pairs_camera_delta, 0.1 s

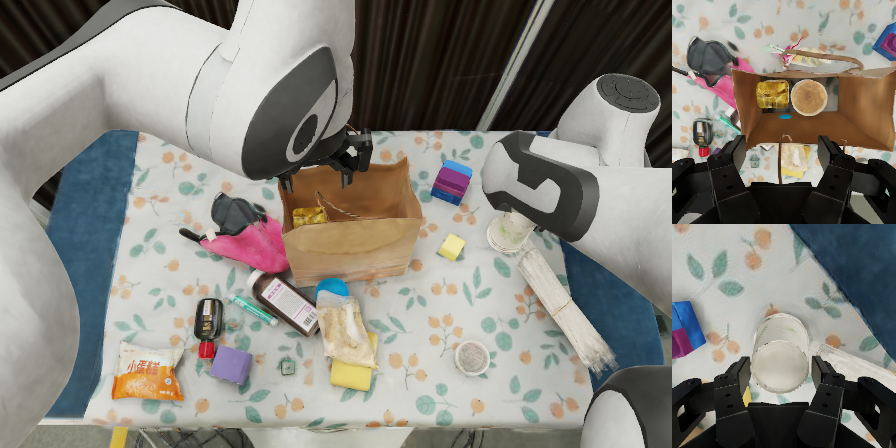R 337 -17 823, 2 41 91, 76 58 -27, 54. L -25 -58 610, 1 40 92, 100 -8 2, 64. Camera 860, -2 -40 -92

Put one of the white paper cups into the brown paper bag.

R: position x=+0 y=+0 z=+6 rotation rx=+0.1 ry=+0.0 rz=+0.0 grip=+1 | L: position x=+0 y=+1 z=+0 rotation rx=+0.0 ry=+0.1 rz=+0.0 grip=-1
